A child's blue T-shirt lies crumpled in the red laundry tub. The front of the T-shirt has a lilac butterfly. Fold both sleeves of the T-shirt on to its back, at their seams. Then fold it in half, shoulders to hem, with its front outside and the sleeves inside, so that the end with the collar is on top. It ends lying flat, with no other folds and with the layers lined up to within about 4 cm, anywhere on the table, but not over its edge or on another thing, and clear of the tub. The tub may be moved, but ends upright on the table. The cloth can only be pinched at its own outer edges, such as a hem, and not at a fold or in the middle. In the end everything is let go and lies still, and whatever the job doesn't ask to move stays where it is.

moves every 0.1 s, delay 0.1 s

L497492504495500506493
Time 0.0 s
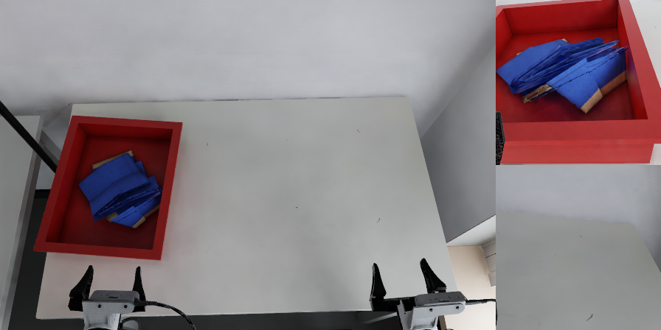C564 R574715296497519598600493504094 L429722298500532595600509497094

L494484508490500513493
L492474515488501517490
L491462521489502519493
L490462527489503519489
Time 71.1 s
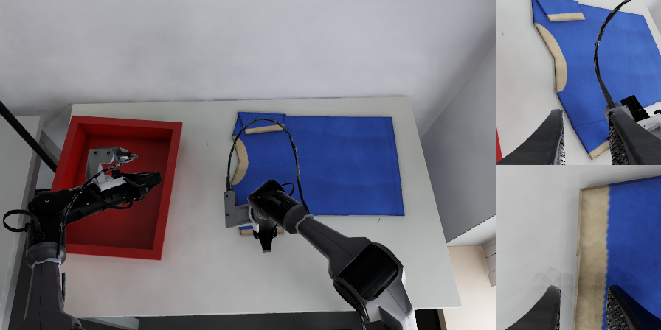C564 R510754325503600498494502600028 L452701340567553552573440468028

R496505500
R497506499
R498506499
R498506499
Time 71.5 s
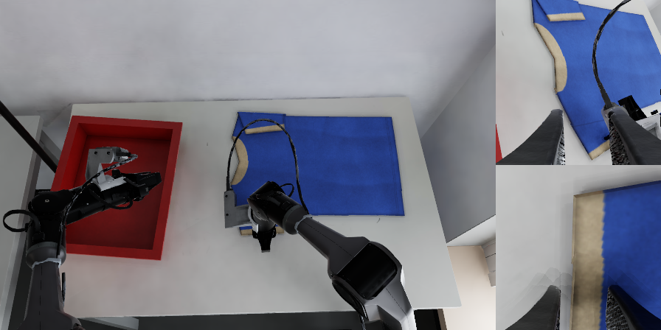C564 R509755325502600499495501600028 L452701340567553552573440468028

R498506499
R498507499
R500500500500500500500
hold
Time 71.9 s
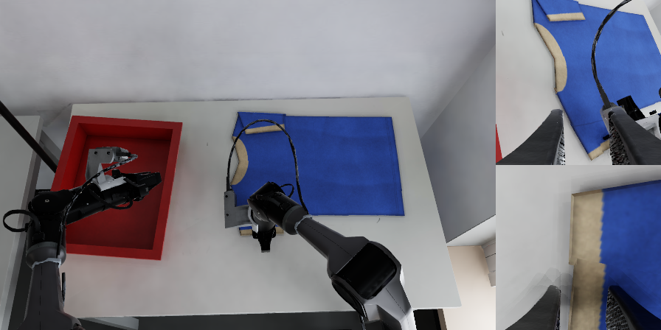C564 R509756326502600500495500600028 L452701340567553552573440468028

hold
hold
R499501500500500500472
R499501500500500500472
R500501500500500500486
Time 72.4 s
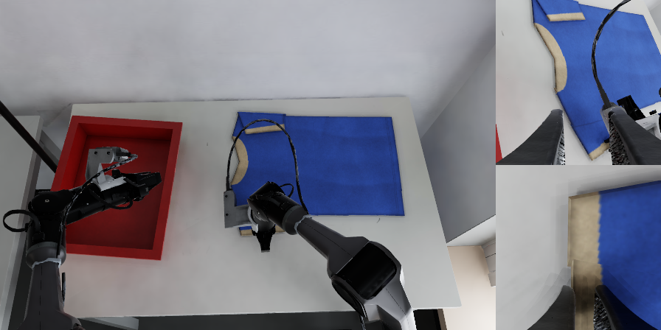C564 R509756326502600500495500600013 L452701340567553552573440468028

R500501500500500500490
R500501500500500500490
R500501500500500500490
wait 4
R500479507500502503490
R500457515501503506490
R499445531503505513490
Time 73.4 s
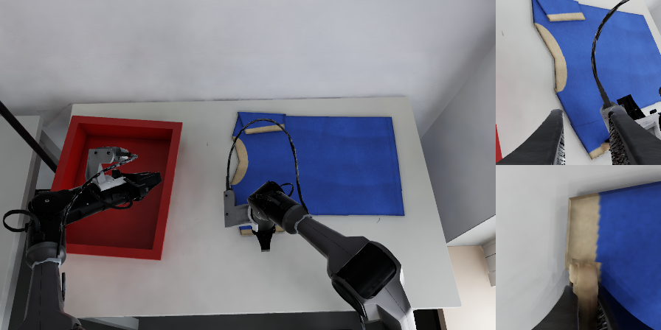C564 R509754327502600500495500600011 L452701340567553552573440468028

R498440544505507519490
R498457541504507518490
R499475530502505514490
R497486519500503510490
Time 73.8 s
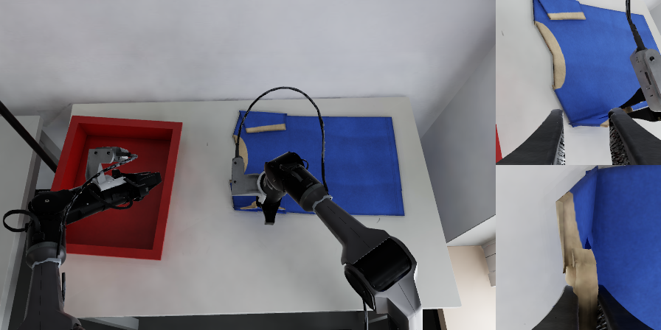C564 R510741339487599504503497600011 L452701340567553552573440468028

R495492514499502508490
R494492512499502508490
R495490511500502508490
R495489511501502507490
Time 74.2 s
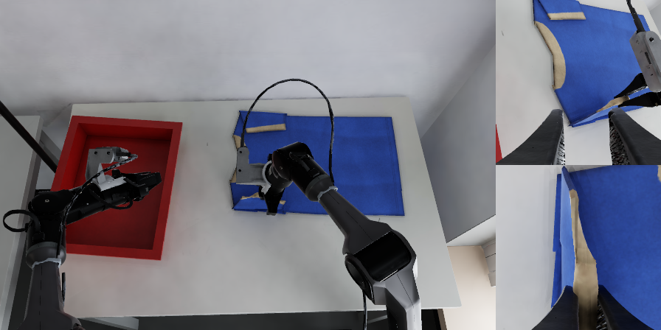C564 R510742344481598502505499600011 L452701340567553552573440468028

R495490511501502507490
R494490511501502507490
R494489508501502507490
R495489505501502506518
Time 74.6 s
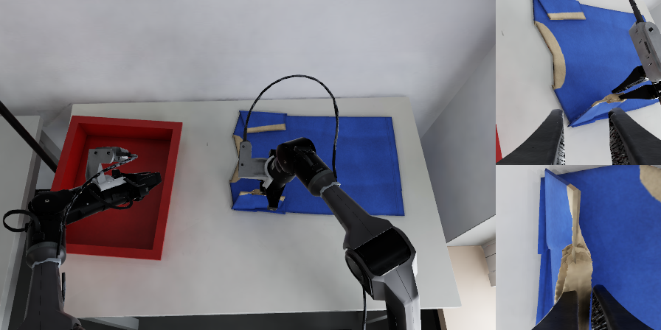C564 R510742347477597502506500600011 L452701340567553552573440468028

R495490503501501505518
R494490502501501504513
R494489502501501504500
R494489502501501504500
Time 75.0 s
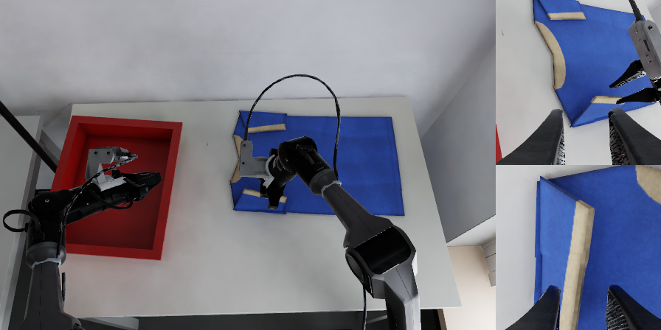C564 R510742347476597501506500600028 L452701340567553552573440468028

R495489502501501503500
R497491502
R499494501
R500496500
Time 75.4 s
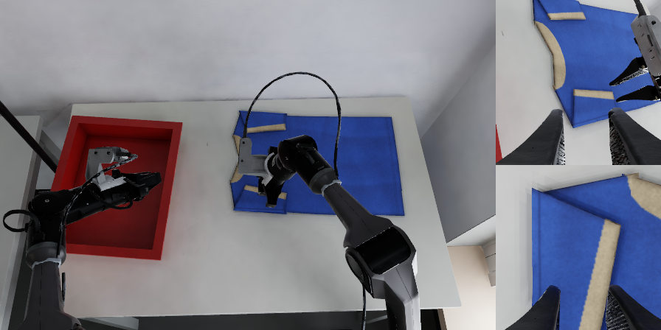C564 R508740348474596502507500600028 L452701340567553552573440468028

R500497500
R500498499
hold
hold
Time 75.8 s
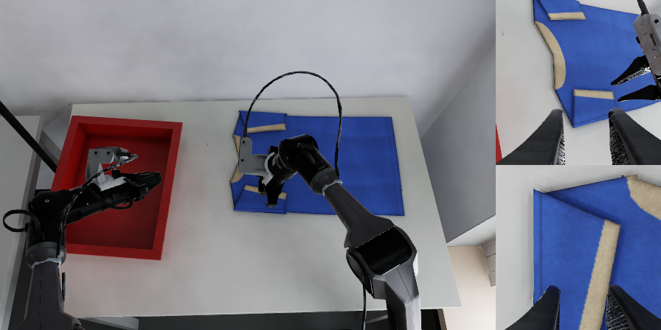C564 R508739348474596502507500600028 L452701340567553552573440468028

hold
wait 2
R499499515503504501500
R498496530506507501500
R499497530506507501500
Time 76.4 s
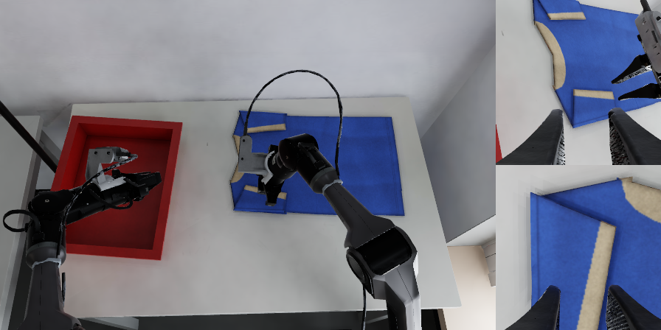C564 R508738349473596504509498600028 L452701340567553552573440468028

R499504525503512499500
R499509521501517498500
R497510520501521498500
R494509519502523498500
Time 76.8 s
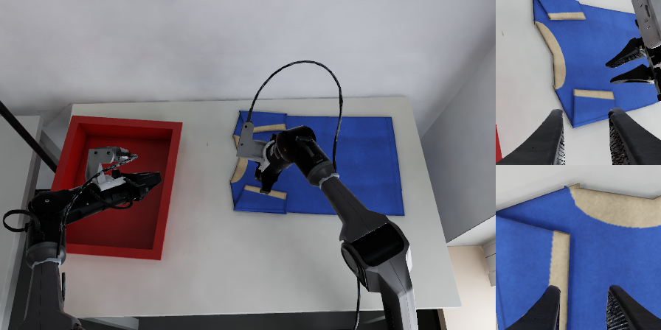C564 R507739357475596510527497596028 L452701340567553552573440468028

R493508519503523499500
R492507519503523499500
R492506519504523500500
R493505519505523500500
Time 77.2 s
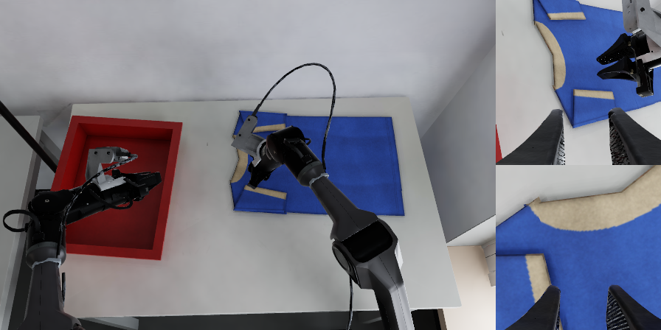C564 R505742360479597515549497587028 L452701340567553552573440468028

R493504519506523501500
R492503520506523501500
R491502520507522502500
R491501520507522502500
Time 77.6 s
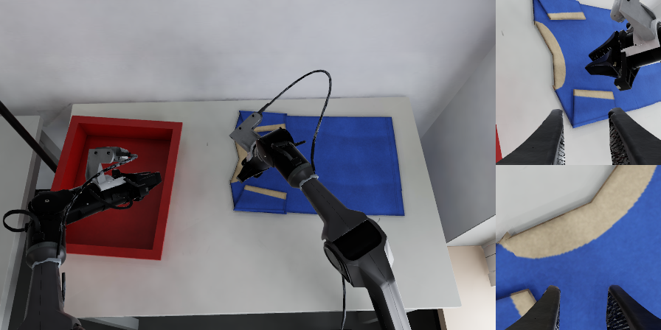C564 R503745364484596521571496571028 L452701340567553552573440468028

R491500520508522503500
R491499520509522504500
R491497519509520504500
R491496518509517504500
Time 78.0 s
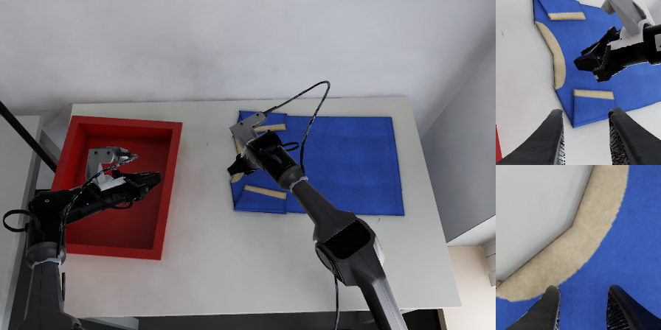C564 R500747367488595527587497549028 L452701340567553552573440468028

R492494517509514503500
R492493517509512503500
R492492517510512503500
R492492517510512504500
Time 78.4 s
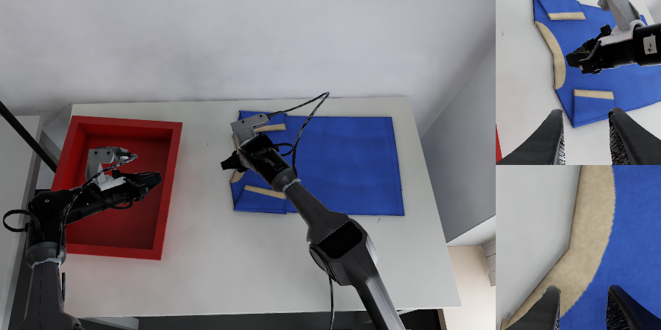C564 R497749369490594532595499532028 L452701340567553552573440468028

R493492515510508503500
R495490514509504501500
R497489512508500499500
R499489511508498499500
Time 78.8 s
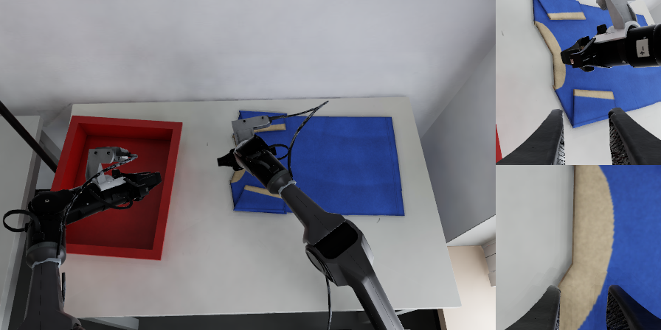C564 R496750371490593535598502521028 L452701340567553552573440468028

R500489510507498498500
R500490510507498498500
R499490509506498499500
R498492506505499500500
